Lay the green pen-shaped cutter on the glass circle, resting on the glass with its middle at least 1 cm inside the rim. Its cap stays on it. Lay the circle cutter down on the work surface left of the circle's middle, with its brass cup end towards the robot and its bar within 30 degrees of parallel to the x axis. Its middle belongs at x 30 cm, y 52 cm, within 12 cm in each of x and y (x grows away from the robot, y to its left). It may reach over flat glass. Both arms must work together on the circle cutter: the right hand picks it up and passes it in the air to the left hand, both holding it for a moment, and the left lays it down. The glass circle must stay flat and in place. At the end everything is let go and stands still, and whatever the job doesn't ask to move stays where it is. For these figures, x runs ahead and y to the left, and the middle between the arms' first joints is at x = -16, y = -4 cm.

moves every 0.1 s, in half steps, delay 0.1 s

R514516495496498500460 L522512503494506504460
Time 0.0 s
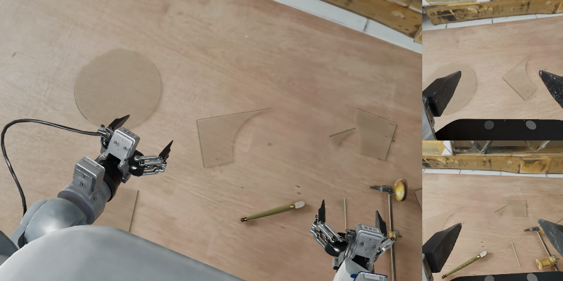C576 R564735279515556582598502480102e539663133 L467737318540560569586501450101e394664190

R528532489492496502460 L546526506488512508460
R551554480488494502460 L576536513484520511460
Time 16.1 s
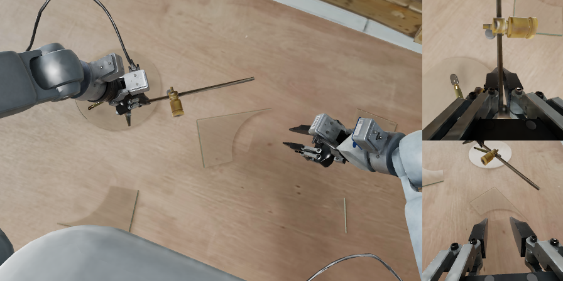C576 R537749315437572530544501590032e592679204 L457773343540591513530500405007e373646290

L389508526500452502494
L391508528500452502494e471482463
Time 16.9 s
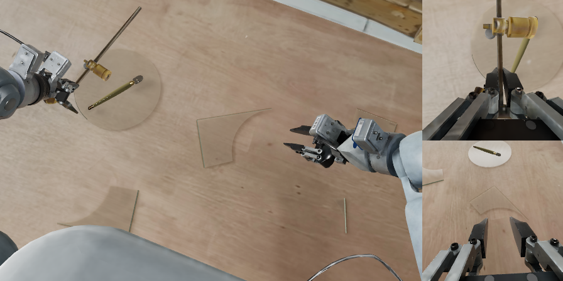C576 R538749315437572530544501590032e592679204 L413777355522591535586499449007e364638280

L371522535502454504494
L397520524500466502494
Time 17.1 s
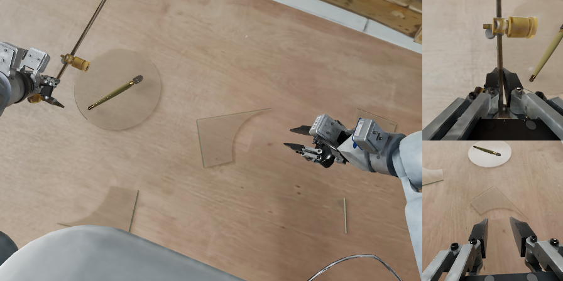C576 R538749315437572530544501590032e592679204 L401779358515591538594499465007e364639279

L423516521500474502494e501520486
L457508512500486502494e500516488
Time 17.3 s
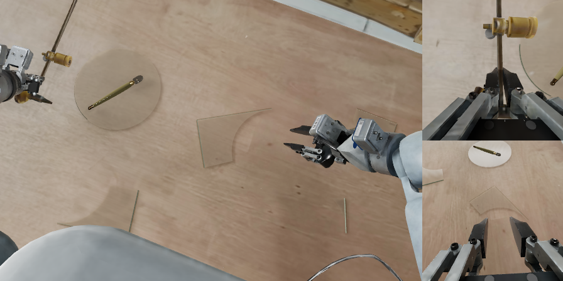C576 R538750315437572530544501590032e592679204 L392781360511591540597499475007e364640278

L482502503
L492500500
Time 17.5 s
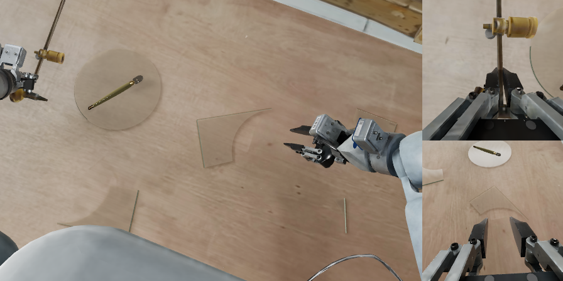C576 R538750315437572530544501590032e592679204 L389781361509591540598500479007e364642277

L494500500
L494500500
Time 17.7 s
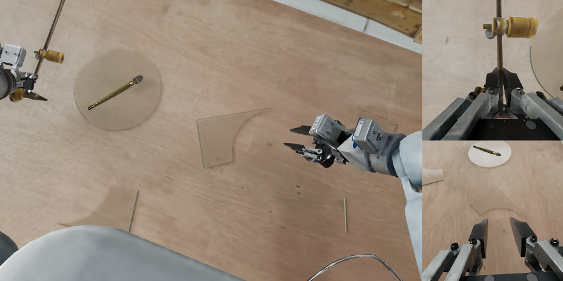C576 R538749315437572530544501590032e592679204 L389781361509591540598500479007e364642277

L494500500
L496500500
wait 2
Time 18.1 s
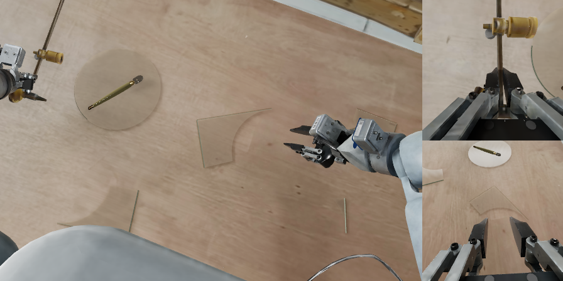C576 R538749315437572530544501590032e592679204 L388782361508591540598500480007e364642277

hold
L498518500
L498538500
L502552500
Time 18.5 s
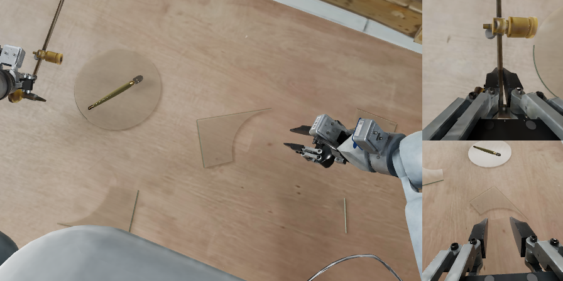C576 R538749315437572530544501590032e592679204 L388784361508591540598500479007e365644277

L500552502
L498538504
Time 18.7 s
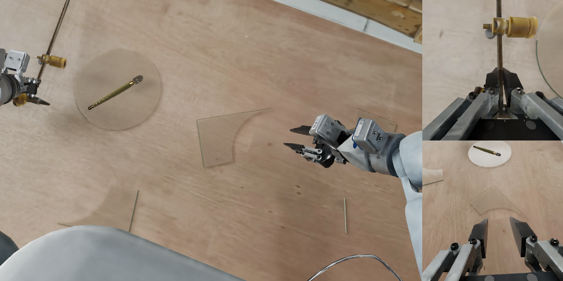C576 R538749315437572530544501590032e592679204 L388789361509591540598500479007e367648277

L496526504
L500512504
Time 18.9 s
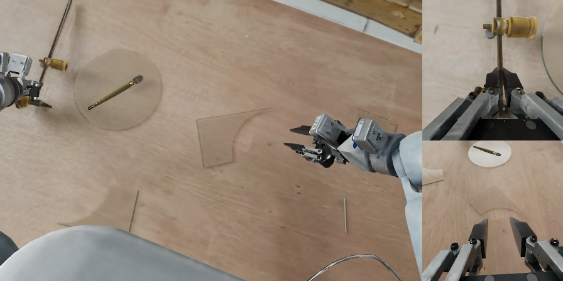C576 R538750315437572530544501590032e592679204 L388793361508591539598500479007e369652277

L502504502
L504500502
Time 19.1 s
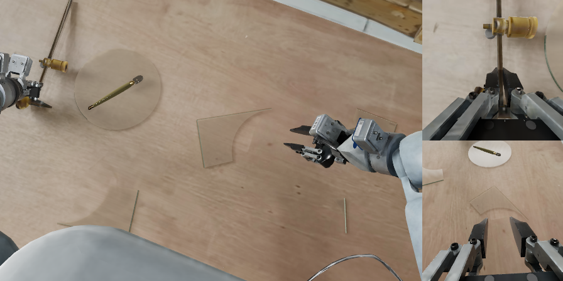C576 R538750315437572530544501590032e592679204 L388794361508591540598500480007e370653277

L504500502
L504500502
hold
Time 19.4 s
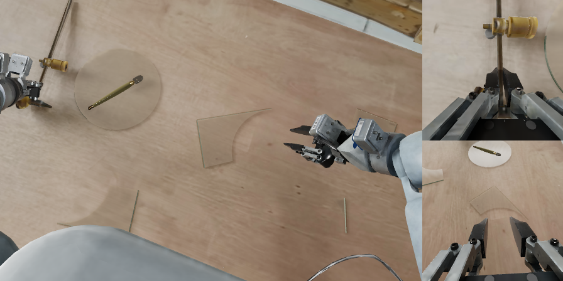C576 R538750315437572530544501590032e592679204 L388794361508591540598500480007e370653277

hold
hold
L500500500502500500519
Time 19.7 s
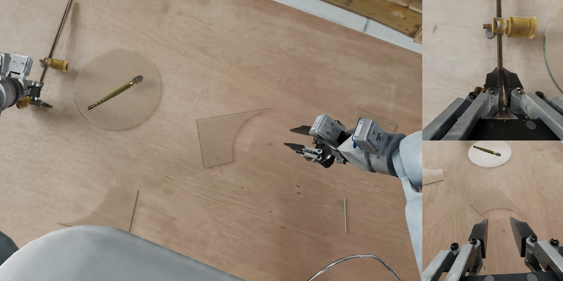C576 R538750315437572530544501590032e592679204 L388794361508591540598500480007e370653277

L500500500500500500519
L497482484498500500515
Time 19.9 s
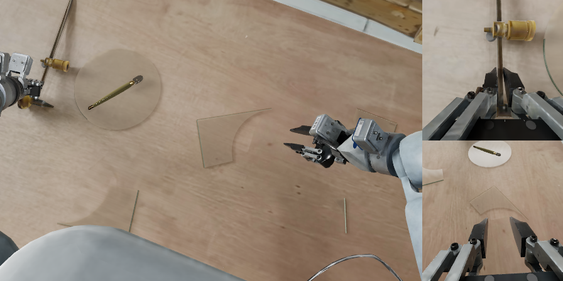C576 R538750315437572530544501590032e592679204 L388793362508591541598500480015e370652277

L495460474500500500505
L493434464
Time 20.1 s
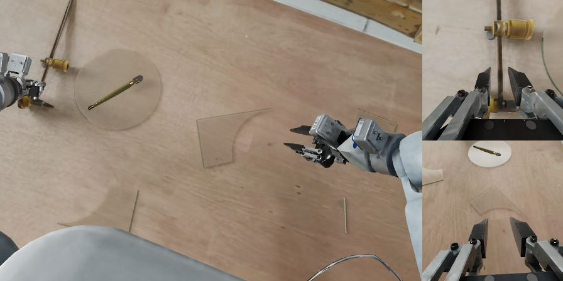C576 R538750315437572530544501590032e592679204 L387791361508591541598500480024e368649277

L502422452
L504430454
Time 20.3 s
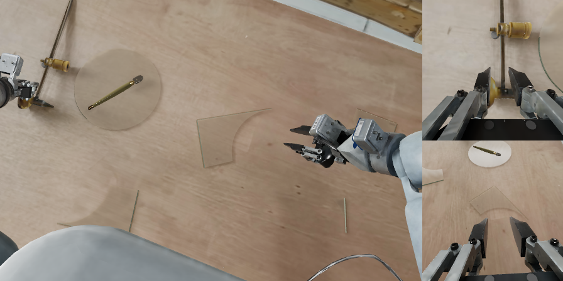C576 R538750315437572530544501590032e592679204 L385783357507591541598501481024e364642276

L508444458
L509472472
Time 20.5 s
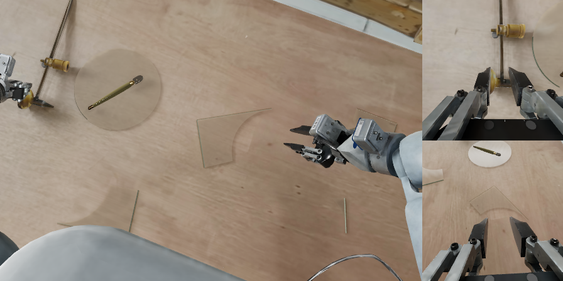C576 R538750315437572530544501590032e592679204 L385776354508591542598501480024e361633275

L506494488
L504504492
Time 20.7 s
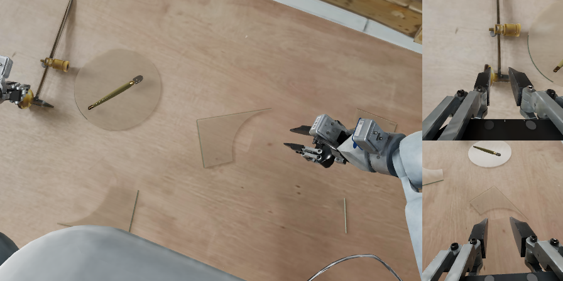C576 R538750315437572530544501590032e592679204 L386773352508591541598500480024e360629275

L500504494
L500504494
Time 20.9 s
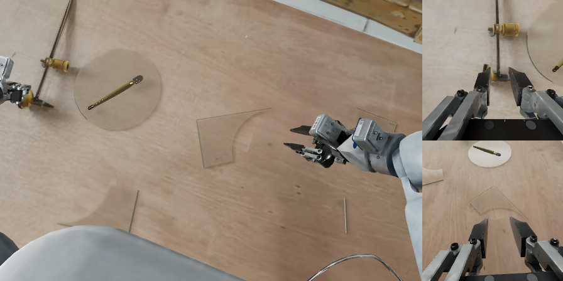C576 R538750315437572530544501590032e592679204 L386773352508591541598500479024e360629275

L500504494
L500502496
hold
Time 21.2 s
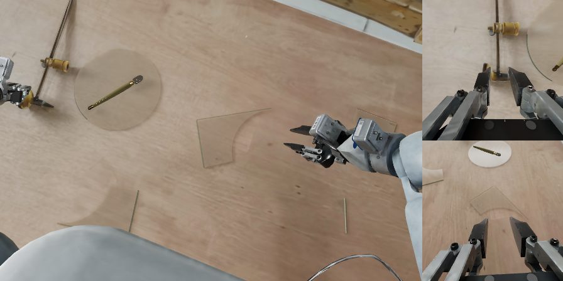C576 R538750315437572530544501590032e592679204 L386774352508591541598500480024e360629275

hold
hold
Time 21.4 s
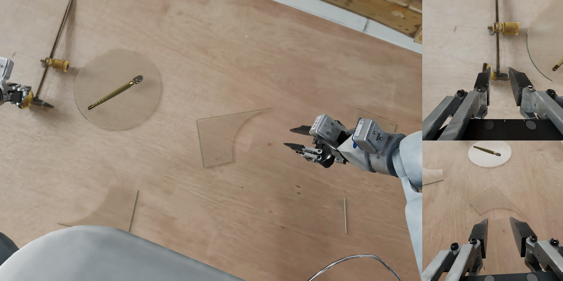C576 R538750315437572530544501590032e592679204 L386774352508591541598500480024e360630275

hold
hold
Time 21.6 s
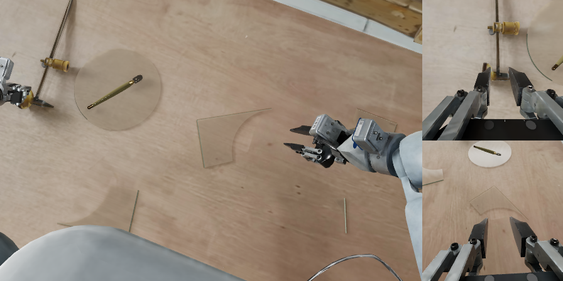C576 R538750315437572530544501590032e592679204 L386774351508591541598500480024e360630275

hold
hold
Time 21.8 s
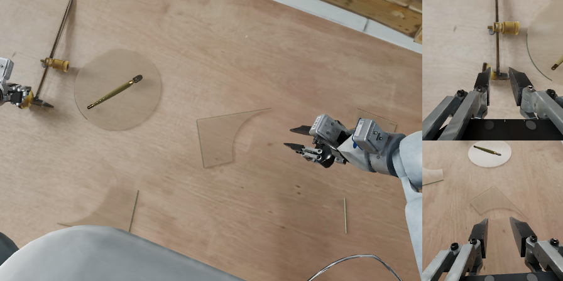C576 R538750315437572530544501590032e592679204 L386774351508591541598500480024e360630275

hold
hold
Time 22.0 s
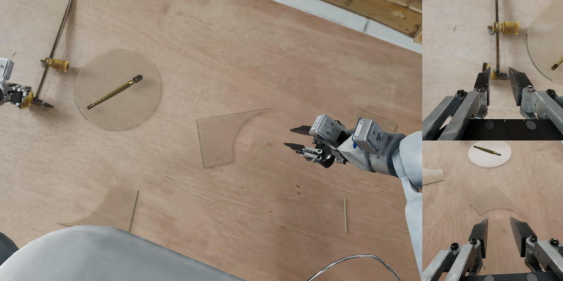C576 R538750315437572530544501590032e592679204 L386774351508591541598500480024e360630275

hold
hold
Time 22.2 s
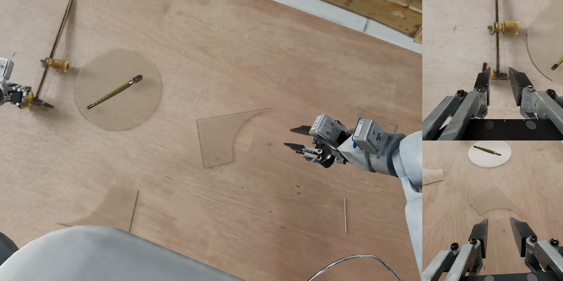C576 R538750315437572530544501590032e592679204 L386774351508591541598500480024e360630275

done
